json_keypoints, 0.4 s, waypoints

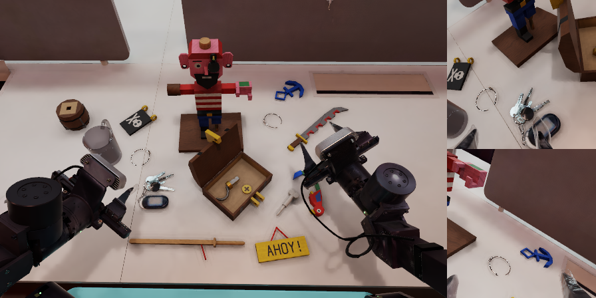R 349 -209 171, 90 43 -7, 42 -82 39, 73. L 227 197 176, 77 -36 -53, -55 -80 -26, 42. Camera -21 -14 690, 54 2 -84, 2 -100 -1
{"right": {"points": [240.5, -260.9, 178.9, 329.0, -171.4, 152.6, 368.0, -247.4, 188.8]}, "left": {"points": [134.5, 239.5, 239.4, 209.7, 172.0, 167.7, 243.6, 221.1, 183.7]}}

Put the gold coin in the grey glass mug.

{"right": {"points": [233.5, -297.0, 150.7, 320.5, -206.6, 121.6, 361.9, -287.3, 145.9]}, "left": {"points": [143.0, 219.4, 251.6, 208.0, 154.5, 168.4, 247.3, 197.4, 188.3]}}
